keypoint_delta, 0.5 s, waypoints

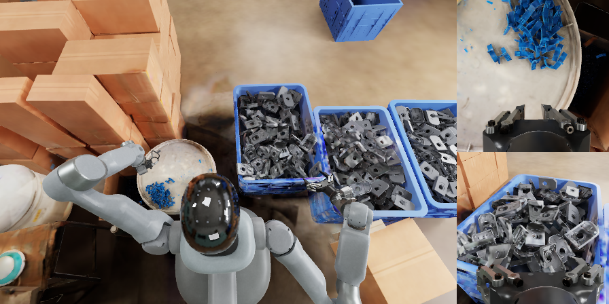R 423 1023 348, -29 58 76, 93 -1 36, 97. L -456 1128 413, -11 99 13, -87 -3 -49, 26. Camera 1570, 0 91 42, 100 0 0

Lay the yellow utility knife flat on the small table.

L702547441516504508534502438
